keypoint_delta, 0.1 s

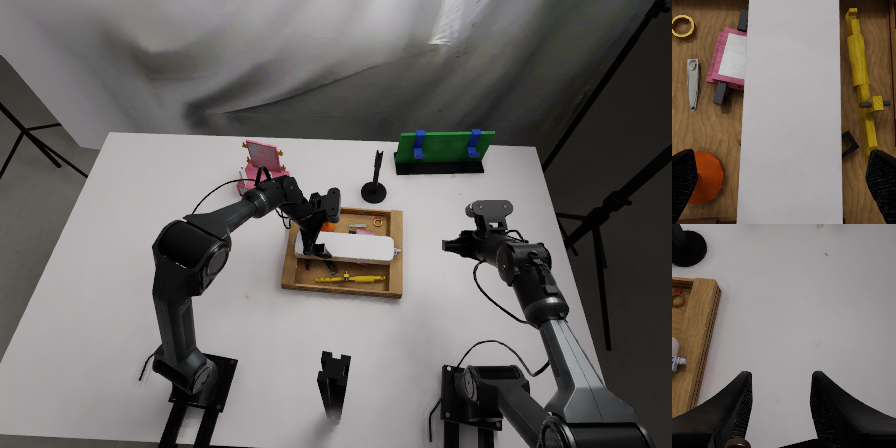R 292 718 387, -2 79 61, 100 1 1, 34. L -19 835 457, 48 87 -5, -7 -2 -100, 100. Camera 930, 0 86 51, 100 0 0

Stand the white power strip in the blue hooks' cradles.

R501497491497503495506503494 L500500500500500500500500500
